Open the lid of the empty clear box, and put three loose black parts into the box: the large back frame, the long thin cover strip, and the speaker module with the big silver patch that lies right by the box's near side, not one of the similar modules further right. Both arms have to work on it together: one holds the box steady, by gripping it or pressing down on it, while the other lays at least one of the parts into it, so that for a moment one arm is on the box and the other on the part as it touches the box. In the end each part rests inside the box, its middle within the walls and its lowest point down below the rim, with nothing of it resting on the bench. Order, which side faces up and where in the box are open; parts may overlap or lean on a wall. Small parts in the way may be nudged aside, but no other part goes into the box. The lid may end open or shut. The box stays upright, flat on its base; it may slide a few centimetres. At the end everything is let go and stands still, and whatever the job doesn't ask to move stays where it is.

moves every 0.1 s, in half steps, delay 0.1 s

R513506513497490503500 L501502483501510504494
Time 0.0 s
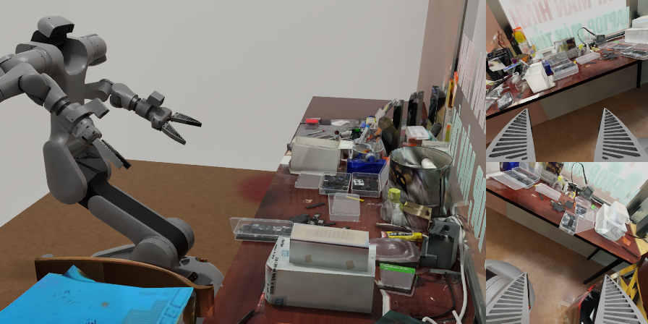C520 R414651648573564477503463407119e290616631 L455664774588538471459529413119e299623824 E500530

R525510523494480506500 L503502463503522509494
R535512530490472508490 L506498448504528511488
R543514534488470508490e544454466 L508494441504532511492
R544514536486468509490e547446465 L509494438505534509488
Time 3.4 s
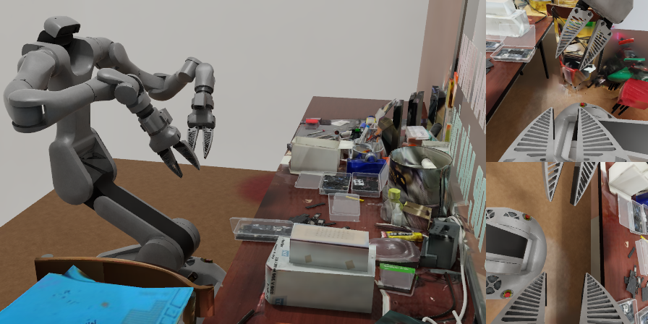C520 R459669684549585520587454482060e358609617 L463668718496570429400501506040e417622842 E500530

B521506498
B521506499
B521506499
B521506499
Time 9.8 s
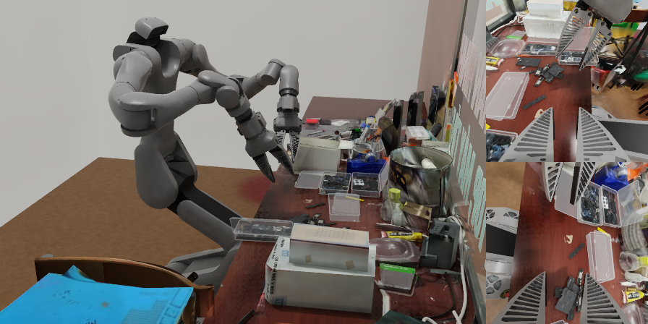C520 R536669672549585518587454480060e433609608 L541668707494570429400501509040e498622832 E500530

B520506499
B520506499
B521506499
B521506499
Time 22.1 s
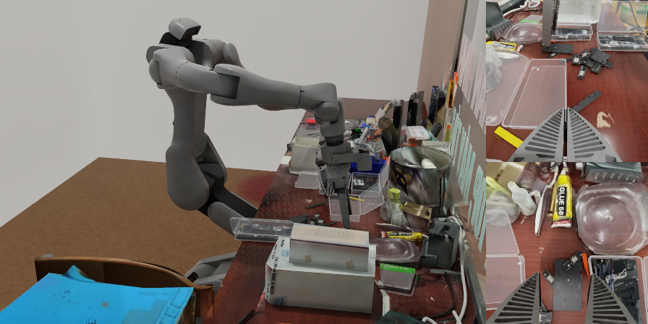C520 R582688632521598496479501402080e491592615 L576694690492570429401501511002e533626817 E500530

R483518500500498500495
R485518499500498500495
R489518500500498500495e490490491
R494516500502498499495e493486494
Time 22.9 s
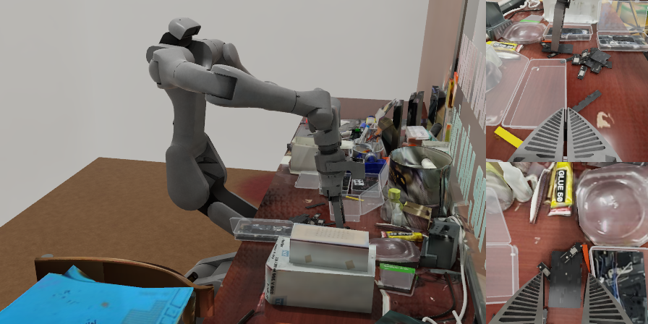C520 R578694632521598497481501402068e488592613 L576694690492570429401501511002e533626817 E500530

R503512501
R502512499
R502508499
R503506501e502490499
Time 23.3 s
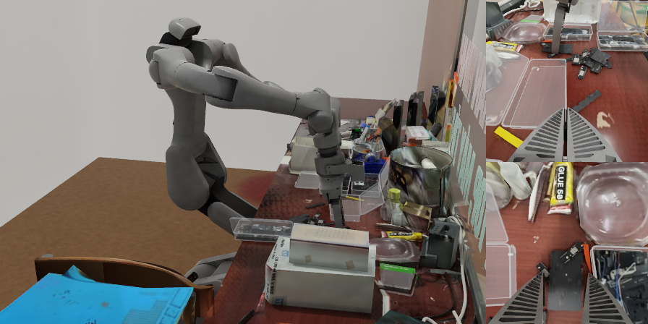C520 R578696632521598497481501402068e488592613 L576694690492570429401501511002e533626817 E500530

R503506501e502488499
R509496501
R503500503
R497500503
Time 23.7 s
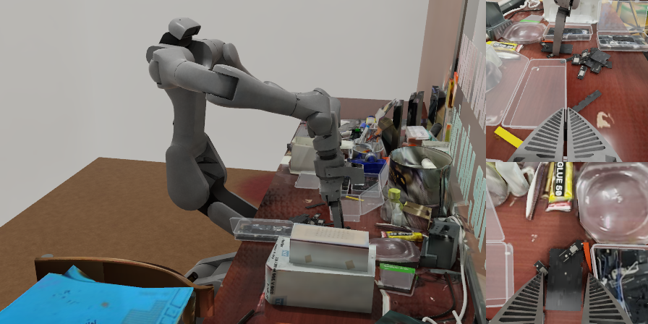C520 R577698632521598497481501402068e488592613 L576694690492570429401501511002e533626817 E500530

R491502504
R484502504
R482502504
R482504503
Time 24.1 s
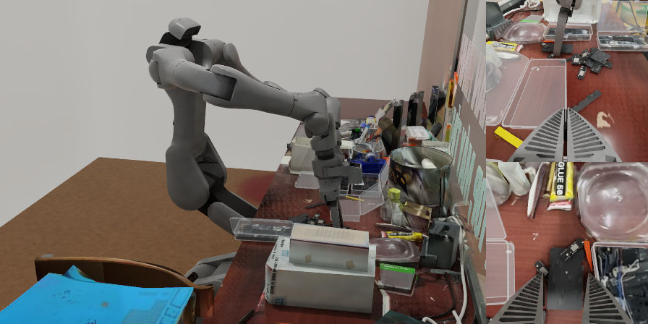C520 R576698632522597497481501402068e486592612 L576694690492570429401501511002e533626817 E500530

R486504503498500501495
R490504502498500501495
R492504501501500502495
R491504499501500502495
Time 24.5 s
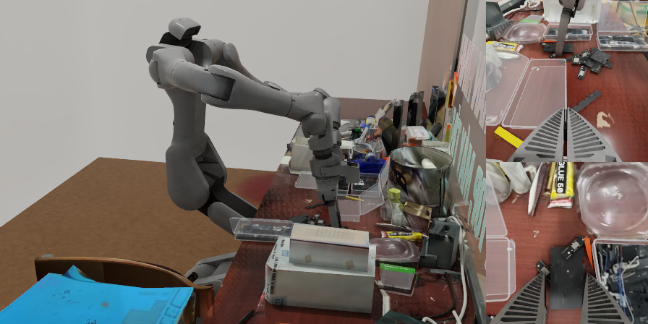C520 R575698633523597496481501402063e485591611 L576694690492570429401501511002e533626817 E500530

R491504499501498502495
R492504501501498502495
R493504503501498502495
R493504503501498502495
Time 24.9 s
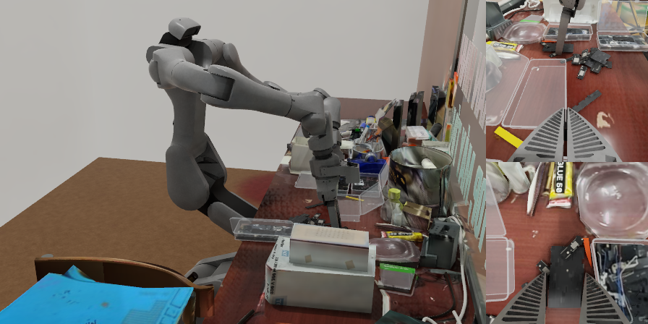C520 R575698632523597496481501402058e485591611 L576694690492570429401501511002e533626817 E500530

R493502503501500502495
R494502502501500502495
R494502502501498502495
R494502502501498502495
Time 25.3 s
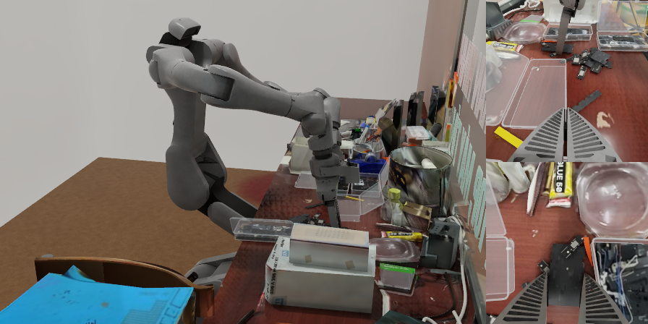C520 R575698632522597496480501402054e485591611 L576694690492570429401501511002e533626817 E500530

R494496502501498502509
R494492502
R498482501
R501472497
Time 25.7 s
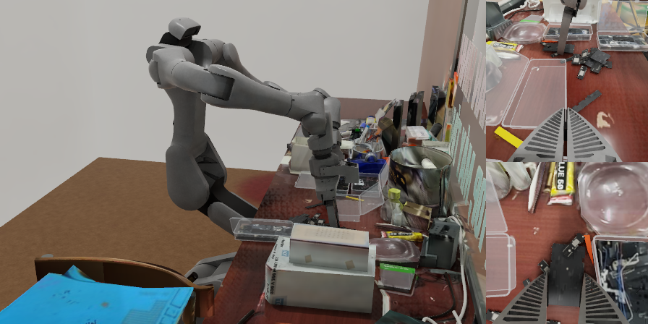C520 R574698633521598497481501402054e485591611 L576694690492570429401501511002e533626817 E500530

R504462499e499468496
R504456499e499464496
R511452502
R507460502
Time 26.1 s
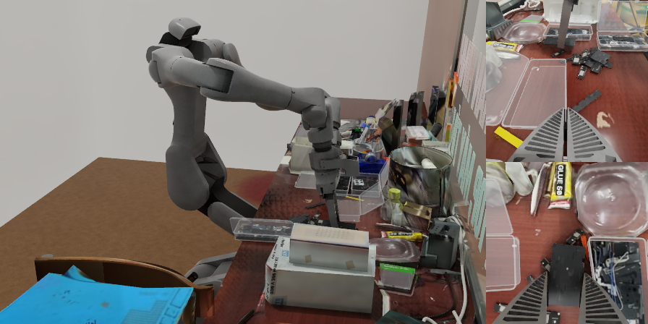C520 R574691633521598497481501402054e485586610 L576694690492570429401501511002e533626817 E500530

R502478499
R502490499
R502494499
R502494499
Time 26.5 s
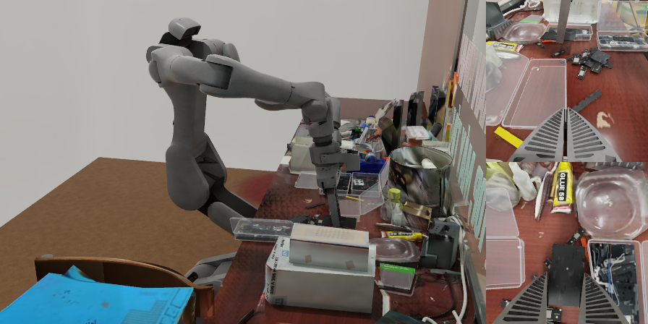C520 R574688633521598497481501402054e485585610 L576694690492570429401501511002e533626817 E500530

R502496499
hold
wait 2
R508498521499474498500
R515498541501446497500
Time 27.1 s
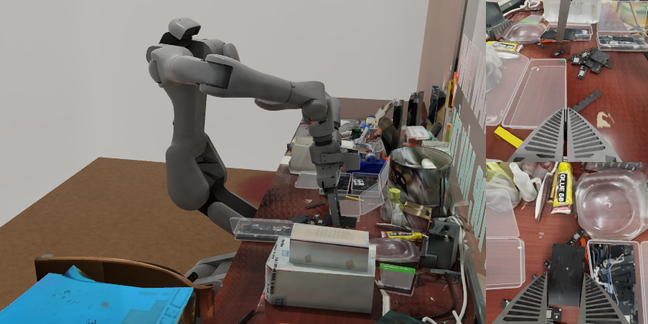C520 R574688633522598497485501401054e485584611 L576694690492570429401501511002e533626817 E500530

R516500554504436499500
R510506554503436501500
R508506557503436501500
R509504559504436500500
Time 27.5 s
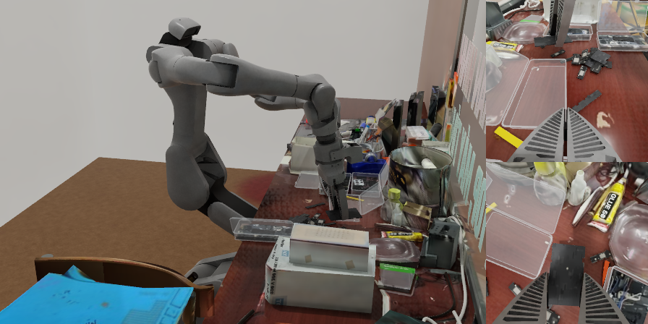C520 R579687641523597508529501404054e490584614 L576694690492570429401501511002e533626817 E500530

R510502560504434500500
R514500559504434499500
R521494561503434497500
R522492560502434495500
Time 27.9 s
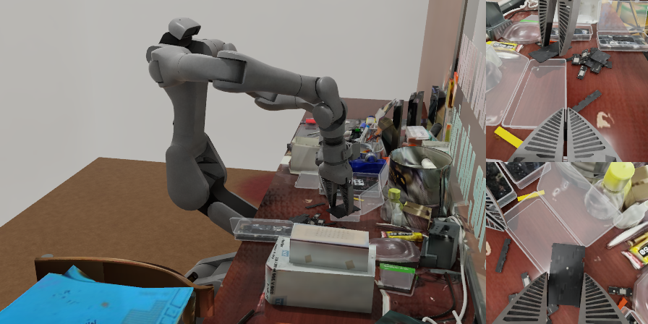C520 R580688652516597519569503428054e494583617 L576694690492570429401501511002e533626817 E500530

R524492557502434495500e526510522
R521494556503434497500e529522527
R511514551504438500500
R508524544502442499500
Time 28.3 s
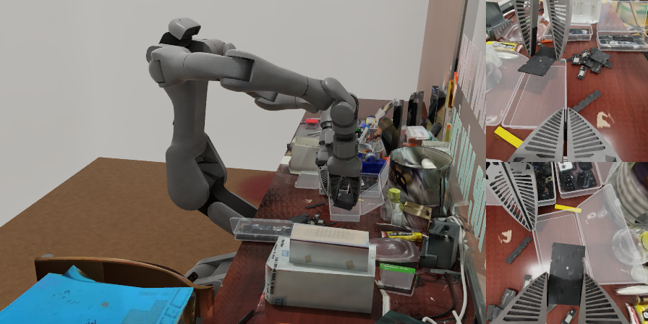C520 R585686662509596527594500467054e498584621 L576694690492570429401501511002e533626817 E500530

R502544529502466499500
R499560520501490502500
R495550504
R496530501
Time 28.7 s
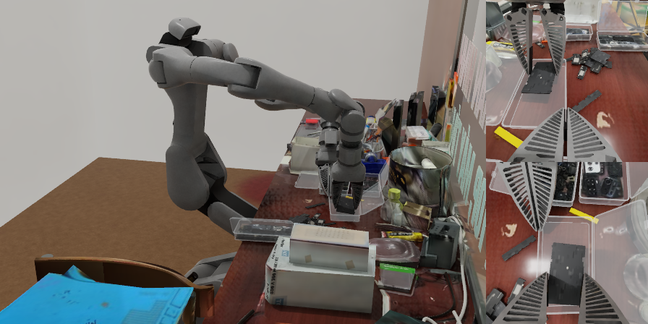C520 R586693666504596529599500486054e502589626 L576694690492570429401501511002e533626817 E500530

R496518495
R496516491
R498514488
R498512488
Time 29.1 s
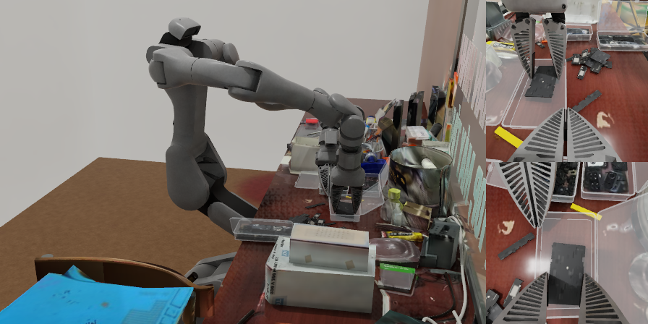C520 R586696666503596529599500487054e502591627 L576694690492570429401501511002e533626817 E500530

R495508493500500500514
R494506496500498500505
R497504497
hold
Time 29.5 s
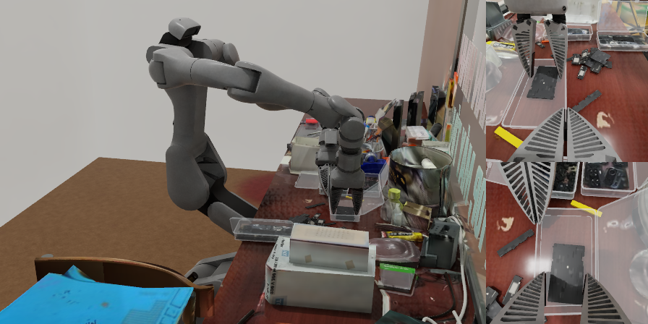C520 R586697665504596529599500487061e502591626 L576694690492570429401501511002e533626817 E500530

R497504499
R497504499
R497504499
R498504501
R498502501
hold
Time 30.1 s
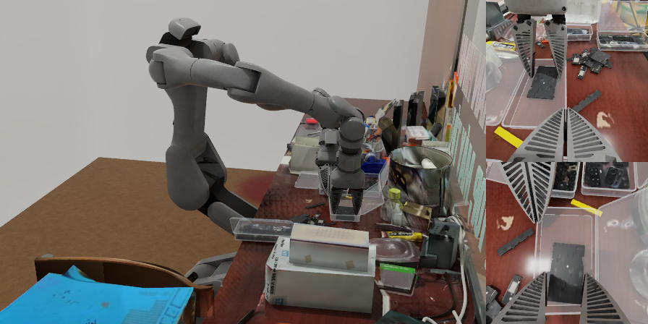C520 R586697664504596529599500487060e502591626 L576694690492570429401501511002e533626817 E500530

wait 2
R498478501
R500456500
R487434500504508499495
R472424504507514497495
R439446502517530494495
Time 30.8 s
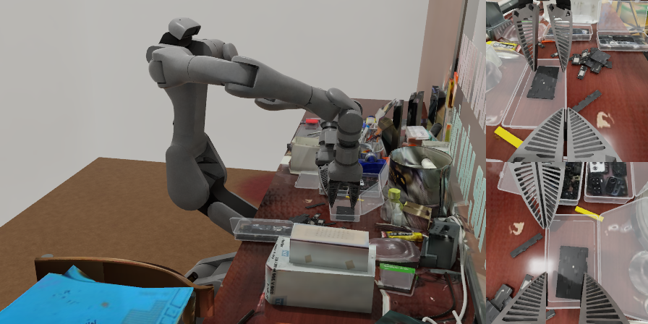C520 R582689665503595530599502485056e498587622 L576694690492570429401501511002e533626817 E500530

R410472504522542492495
R411502497517534494495
R432520496511522496495
R465514498506510498495
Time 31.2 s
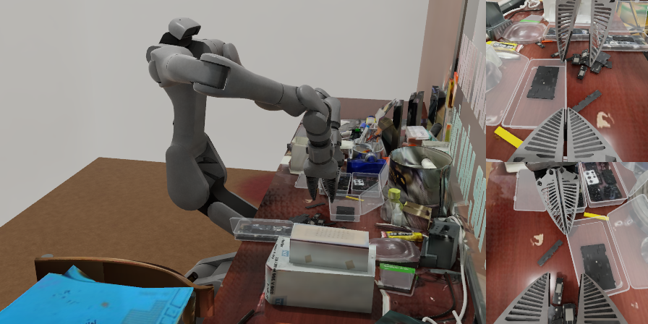C520 R567686667515591539593500464048e480584608 L576694690492570429401501511002e533626817 E500530

R489504498503504501495
R502498499500502500495
R500500500500502500495e497510499
R501498502e497510499
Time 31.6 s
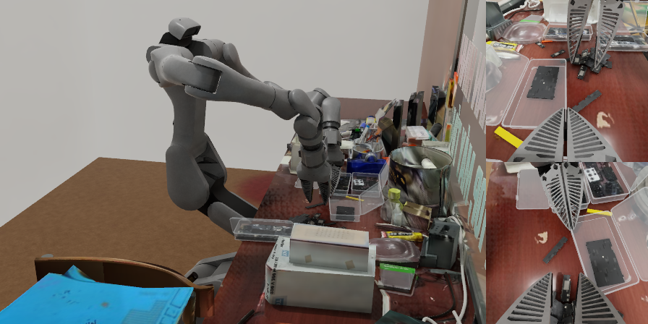C520 R564687666516590540592500461040e475585605 L576694690492570429401501511002e533626817 E500530

hold
hold
hold
R504510500500504500495
R504524499500510500495
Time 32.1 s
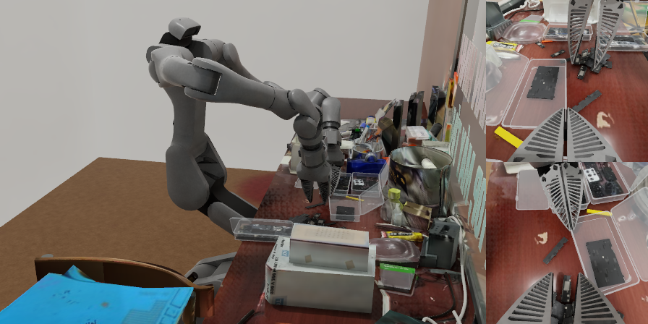C520 R564688666517590540592501461037e475586605 L576694690492570429401501511002e533626817 E500530

R504534499500510500495
R502534499500508500495
R503528501500508500495
R502524499
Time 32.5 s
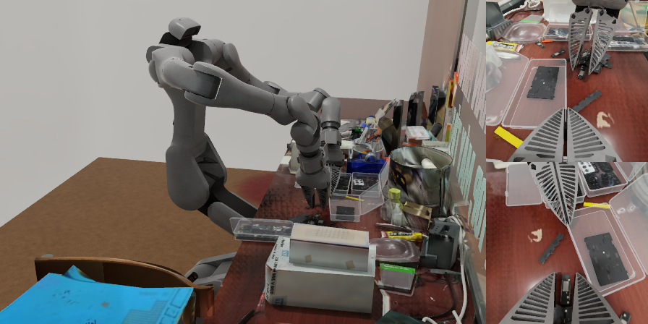C520 R564694666519590539589500455028e475589606 L576694690492570429401501511002e533626817 E500530

R503518501
R503514501
R500510496
R498508490
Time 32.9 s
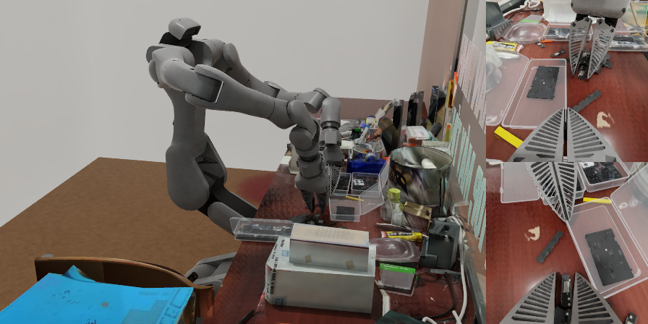C520 R564697666519590539589501454027e475590606 L576694690492570429401501511002e533626817 E500530

R497508486
R496506489
R496506491
R496506491
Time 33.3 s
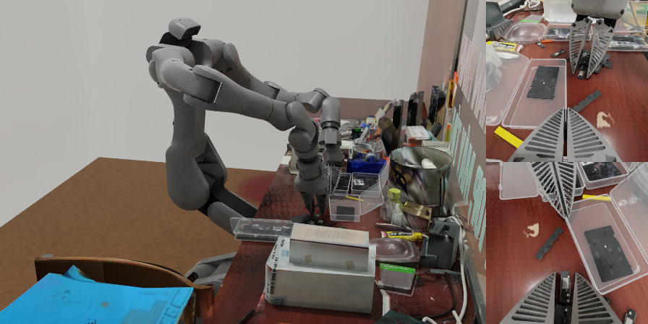C520 R564697665520590538589500454027e474591605 L576694690492570429401501511002e533626817 E500530

R498504494500502500495
R499504496500502500495
R499504498500500500495
R499502498500500500495
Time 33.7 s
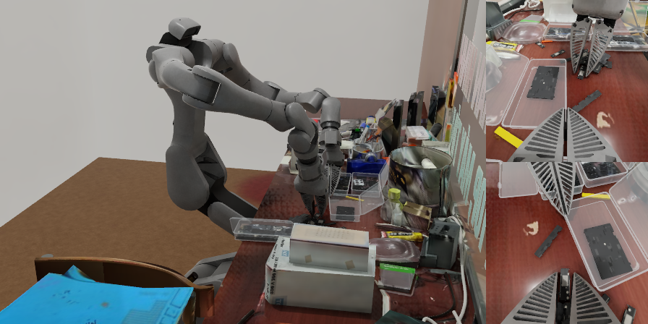C520 R563698664520590538589500454021e473591605 L576694690492570429401501511002e533626817 E500530

R499502498500500500495
R499502498500500500495
R500502500500500500495
R500502500500500500495
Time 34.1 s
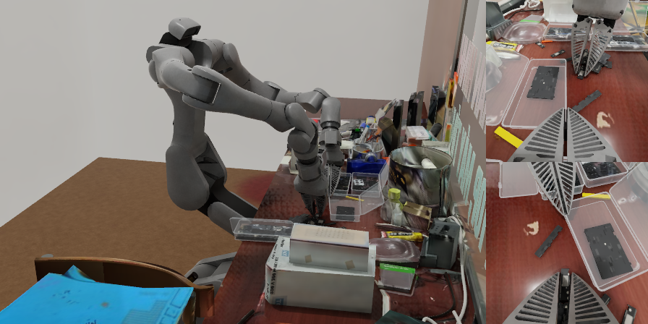C520 R563698664520590539589500454015e473591605 L576694690492570429401501511002e533626817 E500530

R500502500500500500495
R500502500500500500495
R500502500500500500509
R500496500
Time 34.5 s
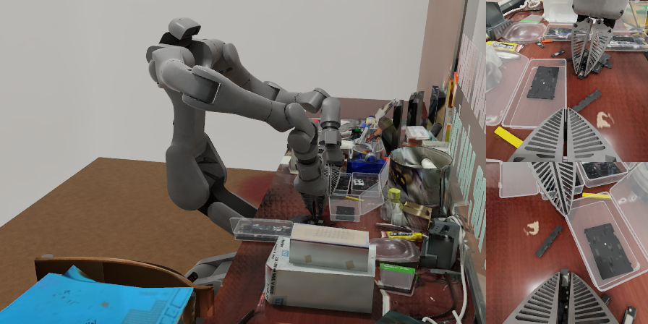C520 R563698664520590539589500454014e473591605 L576694690492570429401501511002e533626817 E500530

R500490500
R500480500
R502470499
R504460500e495496498
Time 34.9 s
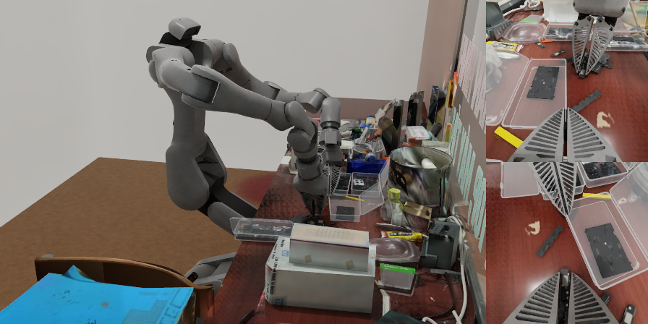C520 R563696663520590538589501454014e473590605 L576694690492570429401501511002e533626817 E500530

R504454500e495494498
R497468499
R500468500
R505476502
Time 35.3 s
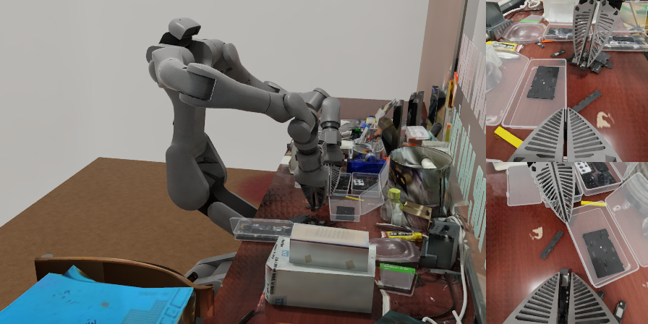C520 R563690663520590538589501454014e472589604 L576694690492570429401501511002e533626817 E500530

R503486501
R503492501
R503492501
R503492501
R503492503
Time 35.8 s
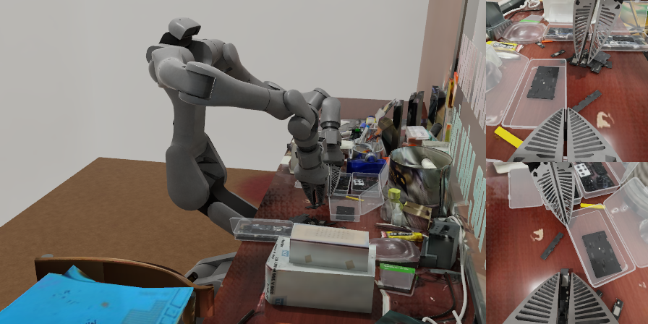C520 R563688663520590538589500454014e472588604 L576694690492570429401501511002e533626817 E500530

R503496501
hold
hold
R526498522
R550496543504498499500
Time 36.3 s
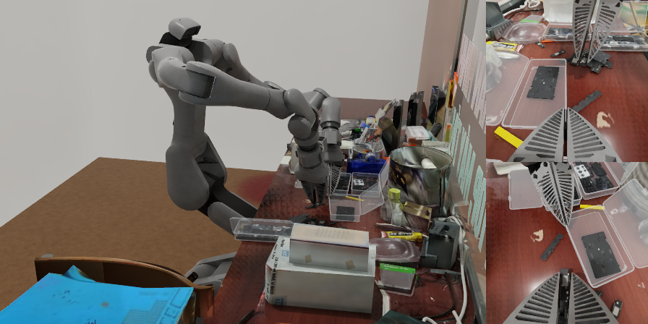C520 R564687664520590539589500453014e473588605 L576694690492570429401501511002e533626817 E500530

R571502563506498498500
R581506574506498498500
R583508580504496499500
R583508578504496499500e577540563
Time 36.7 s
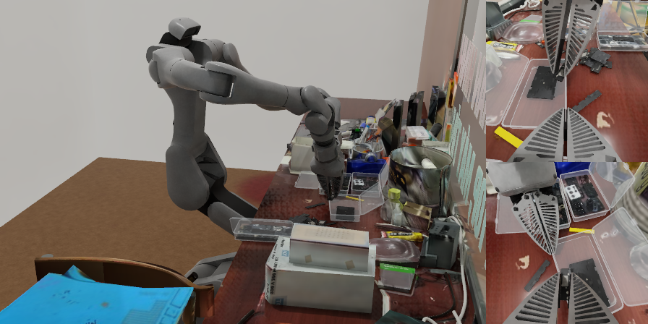C520 R579685676521588542589500454014e486590612 L576694690492570429401501511002e533626817 E500530

R563518566506496498500e559546555
R537542548
R521550528
R508554516
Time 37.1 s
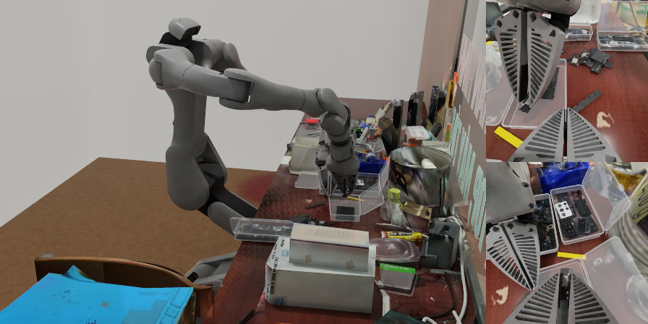C520 R592688687522587544590500456015e497596621 L576694690492570429401501511002e533626817 E500530

R500548504
R497536499
R498524494
R495520491
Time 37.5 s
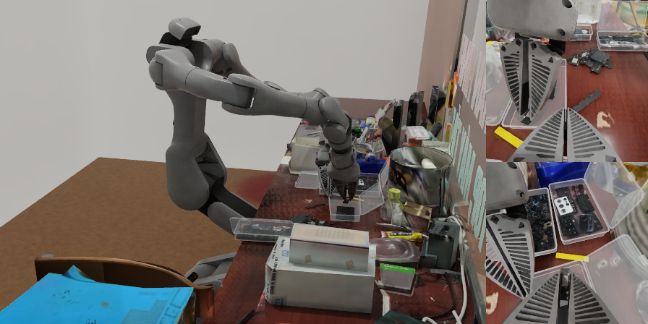C520 R592695689522587545590501456015e498600624 L576694690492570429401501511002e533626817 E500530

R496514491500500500514
R497510493500500500507
R496508495
R496508495
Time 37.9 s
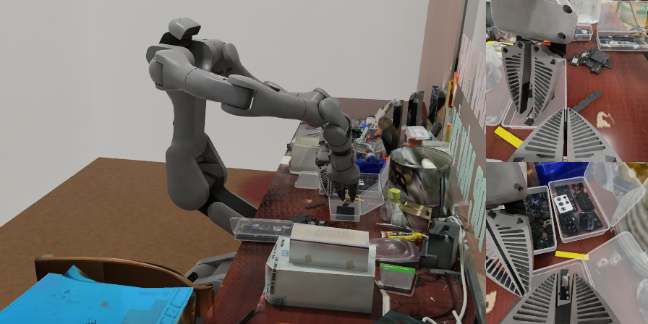C520 R592695688522586545590500456023e498600623 L576694690492570429401501511002e533626817 E500530

R497508497
R497508497
R497508499
R497504499
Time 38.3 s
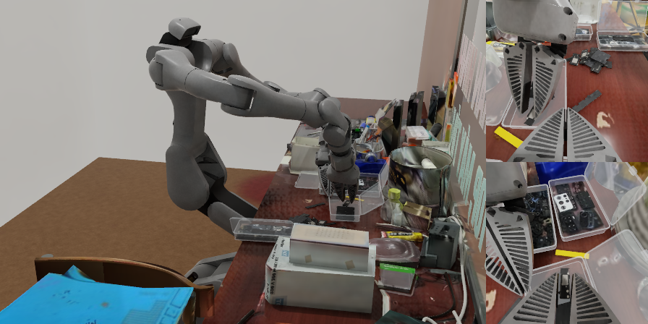C520 R592696688522587545590500456022e498600623 L576694690492570429401501511002e533626817 E500530

hold
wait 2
R500478500 L500500500500500500514
R500456500 L500500500500500500512
R491436499498508501500 L500498504500500500509
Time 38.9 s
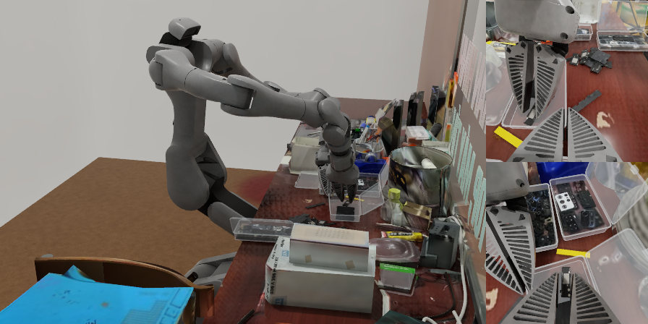C520 R591695687521587545590501456022e497600622 L576695690492570429401501511008e533626817 E500530

R480426499498518501500 L502494506
R455450493496538501506 L503476520
R434476489495556504506 L503462531
R413504484493560509508 L504448535500500500510
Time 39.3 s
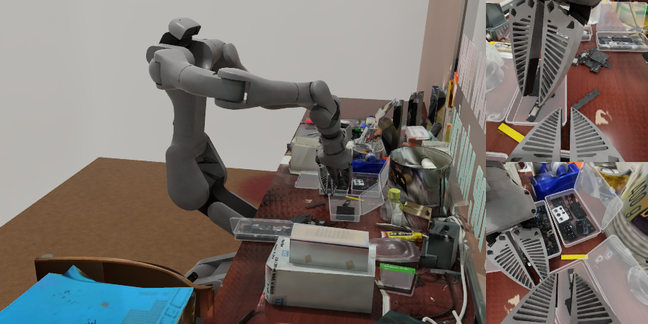C520 R586683688529587539579501439025e493595618 L577692693493570429401501511013e532625819 E500530

R406514484493564509506e458548479 L502438533500500500510
R410526487492550507505e456546480 L503432531499500498513
R411536484494540507500e454542481 L504436528500502500509e502454527
R436528488496524506500e467528487 L500464517500502500505e504466516
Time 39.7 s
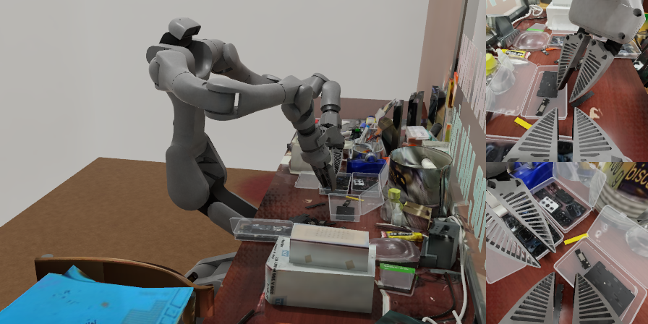C520 R574685687537589526556501417031e487601614 L577680699492570429401500511027e531619824 E500530

R475512496499508503500 L507484508
L502492499
R501496502 L501494497
R501496502 L501494497
